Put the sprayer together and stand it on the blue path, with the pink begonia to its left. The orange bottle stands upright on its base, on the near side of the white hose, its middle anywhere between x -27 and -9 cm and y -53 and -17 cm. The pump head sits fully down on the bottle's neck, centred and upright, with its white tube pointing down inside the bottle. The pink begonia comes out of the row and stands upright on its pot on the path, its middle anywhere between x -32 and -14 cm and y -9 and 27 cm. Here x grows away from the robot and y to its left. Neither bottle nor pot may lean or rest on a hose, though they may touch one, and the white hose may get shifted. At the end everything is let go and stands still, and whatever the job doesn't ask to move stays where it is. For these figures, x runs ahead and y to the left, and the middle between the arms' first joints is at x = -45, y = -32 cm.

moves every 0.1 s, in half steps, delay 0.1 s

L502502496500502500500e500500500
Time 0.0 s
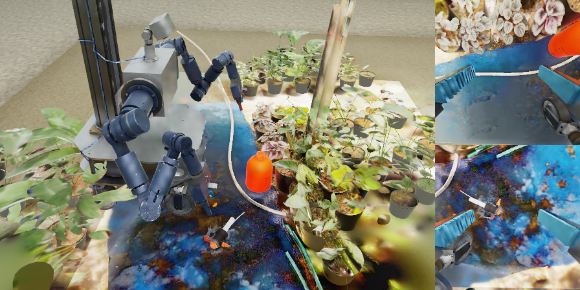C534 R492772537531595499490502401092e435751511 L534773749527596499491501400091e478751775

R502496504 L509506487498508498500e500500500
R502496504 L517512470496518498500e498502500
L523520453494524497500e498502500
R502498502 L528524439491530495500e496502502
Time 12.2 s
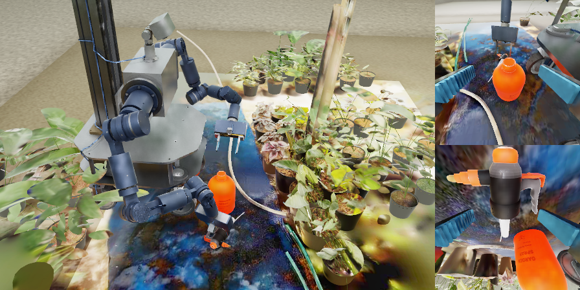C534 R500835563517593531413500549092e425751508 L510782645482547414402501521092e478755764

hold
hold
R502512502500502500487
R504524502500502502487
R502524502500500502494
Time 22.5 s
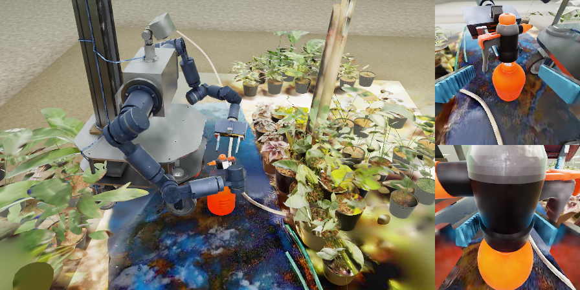C534 R503791625481534592598500521062e451756540 L510782645482547414402501521092e478755764

R498518500
R500516500
R500516500
R498516500
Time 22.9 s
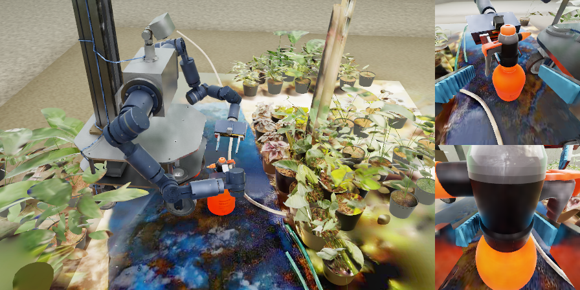C534 R503795625481534592598500521062e452756541 L510782645482547414402501521092e478755764

R500514502
R500512502
R500510500
R500508500
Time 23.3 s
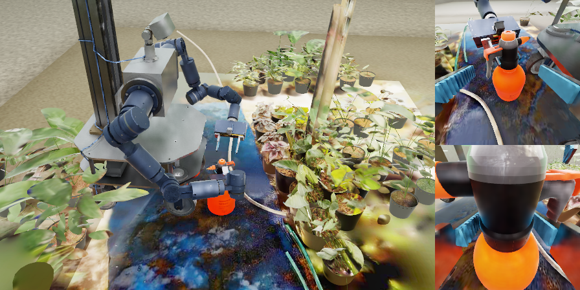C534 R503797626481534592598500521062e452756542 L510782645482547414402501521092e478755764

R500508500
R500508500
R500508500
R500508500
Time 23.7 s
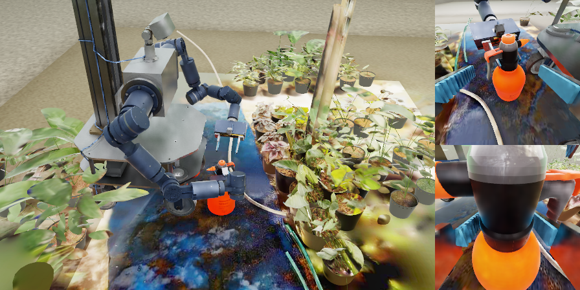C534 R503798626481534592598500521062e452756542 L510782645482547414402501521092e478755764

R500506500
R500506500
R502506500
R502506500
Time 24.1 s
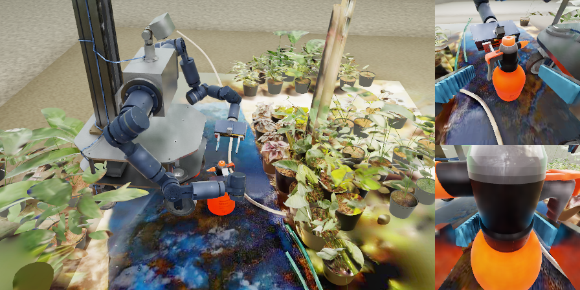C534 R503800626480534592598500521062e453756543 L510782645482547414402501521092e478755764

R500504500
R500506498
R500506500
R500506500
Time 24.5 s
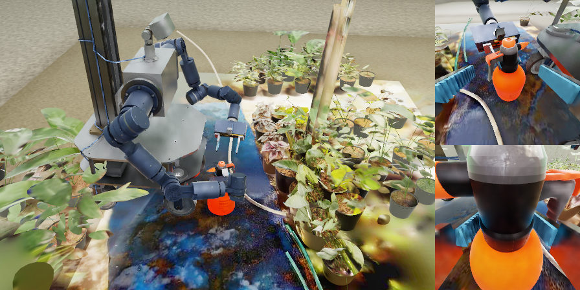C534 R502801626480534592598500521062e453755543 L510782645482547414402501521092e478755764

R500504500
R500506500
R500506500
R500506500
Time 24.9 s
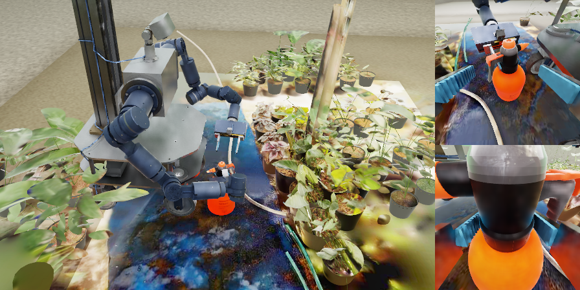C534 R503801626480533592598499521062e453755543 L510782645482547414402501521092e478755764

hold
hold
hold
hold
R500502498498500500519
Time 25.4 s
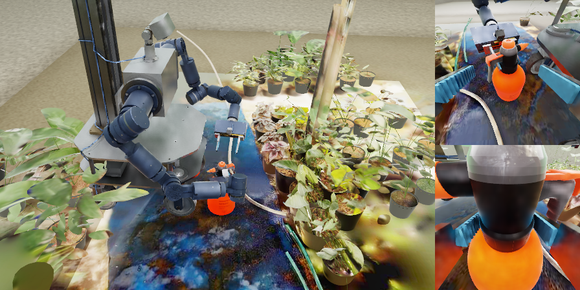C534 R503801626480533592598499521062e453755543 L510782645482547414402501521092e478755764

R500502498498502500519
R500502500500500500509
hold
hold
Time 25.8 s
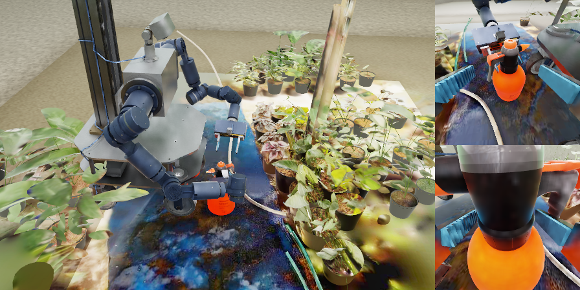C534 R503802626481534592598500521081e453755543 L510782645482547414402501521092e478755764

hold
R503496488
R503494475
R502496484
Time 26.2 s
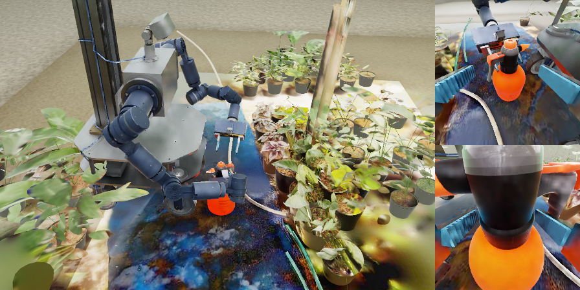C534 R502802624480534592598500521081e453755542 L510782645482547414402501521092e478755764

R507484469
R511468449
R513458434
R515454430
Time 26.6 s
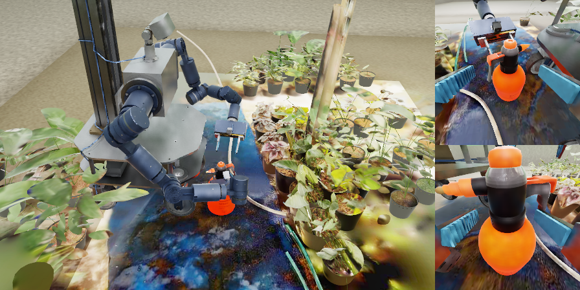C534 R504796615480534592598500521081e454753537 L510782645482547414402501521092e478755764

R516452426
R516450426
R511472457
R505492487
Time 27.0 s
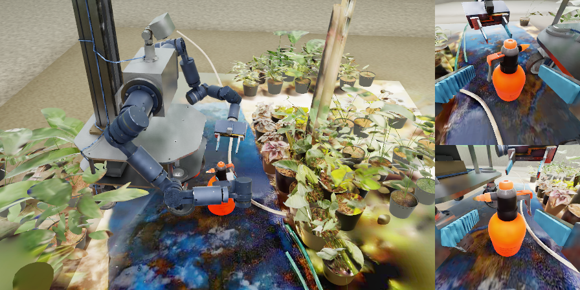C534 R508787601481535592598500521081e455751529 L510782645482547414402501521092e478755764

hold
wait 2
L500500498498500500500e498502502
L500496496494498503500e495502507
L499492492488494503500e491504513
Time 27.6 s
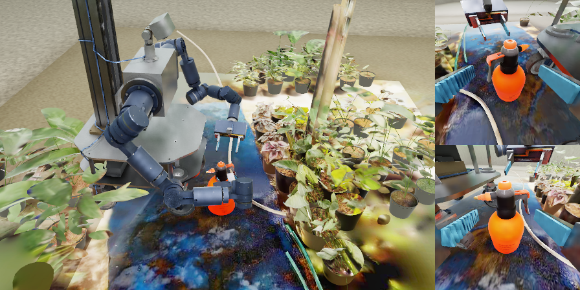C534 R508787601481535592598500521081e455750528 L510781644482545413402500520092e477755765

L503490490484490504500e488504517
L507488491481488506500e484504522
L513488493479484506500e483504526
L524490497477478509500e479504530
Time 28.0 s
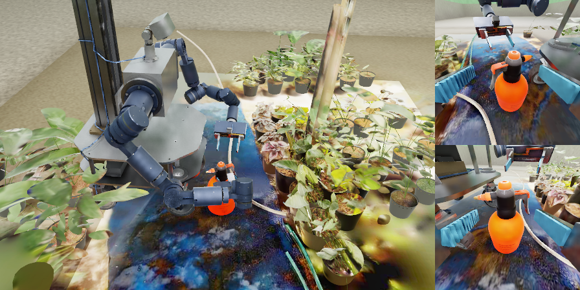C534 R508787601481535592598500521081e455750528 L511778642489532406401499511092e475756769

L533496507477472509500e478502535
L544504517481466510500e476502537
L556518530485462510500e474500537
L565532545489458509500e474498539
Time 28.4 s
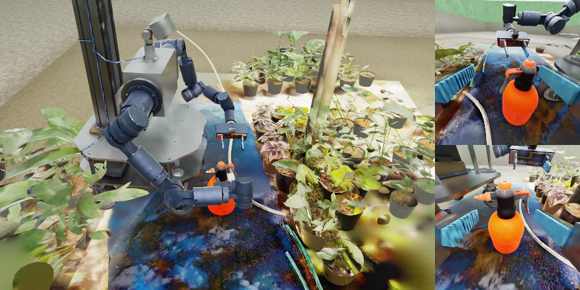C534 R508787601481535592598500521081e455750528 L521778645511517402401493488092e470756776

L569550563493454513500e472496539
L569568581500450514500e472496541
L565584598508450515500e472494539
L558598610514450515500e474492539
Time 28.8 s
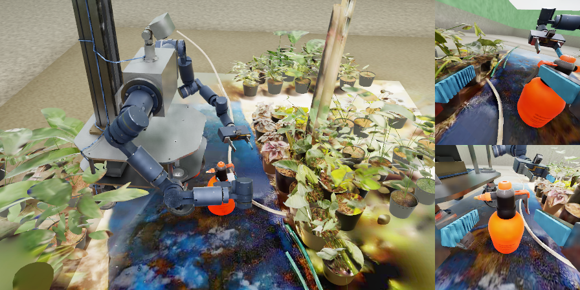C534 R508787601481535592598500521081e455750528 L536791662543519412413484454092e464756784

L545606622521452512500e476492535
L530614632526456515500e477490533
L515614635524458520500e479490530
L500606633528462515500e481490528
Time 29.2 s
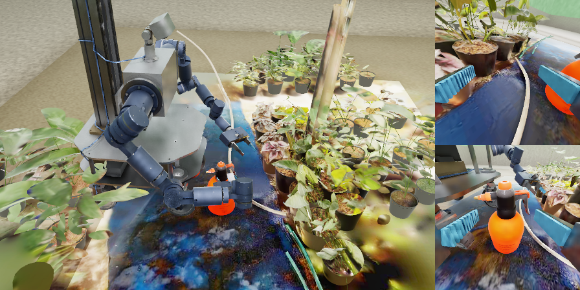C534 R508787601481535592598500521081e455750528 L543814688566538435434487426092e460754791

L489594626528468515500e484490524
L484580612526474513500e486490522
L480564595523480512500e490492517
L481546570517486508500e491494513
